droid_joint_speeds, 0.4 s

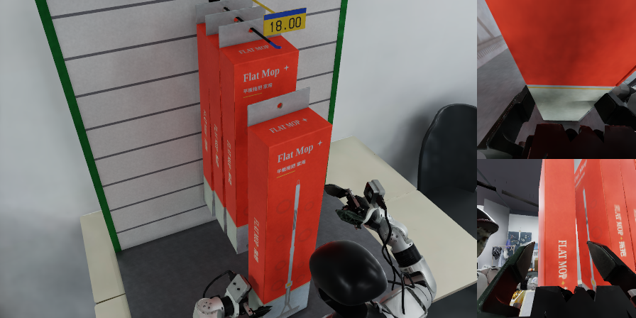R joints -37 -51 -15 -14 93 20 46, 254 -111 406, 16 78 60, 98 -20 0, 81. L joints -28 53 -13 -1 -36 9 -69, 262 71 111, 11 -96 -27, -99 -11 -2, 74. Camera -360 359 1104, 74 -28 -61, -38 -93 -3

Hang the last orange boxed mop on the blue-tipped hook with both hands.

[-0.05, 0.07, -0.04, 0.01, -0.02, 0.10, -0.01, 0.00, -0.08, -0.04, -0.06, 0.08, 0.00, -0.02, -0.05, 0.28]
